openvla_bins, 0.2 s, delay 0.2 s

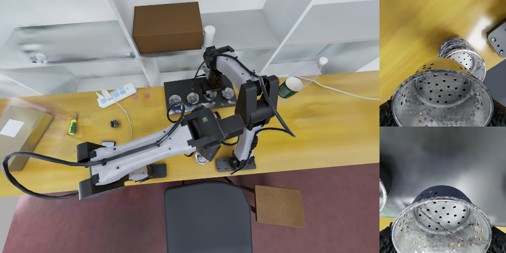R 117 -186 695, 1 31 95, 97 -23 6, 74. L 43 79 490, 4 30 95, 81 55 -20, 74. Camera 700, -2 -32 -95

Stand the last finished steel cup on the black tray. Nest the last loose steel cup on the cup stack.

129 127 137 128 128 130 183 134 135 135 127 129 134 181
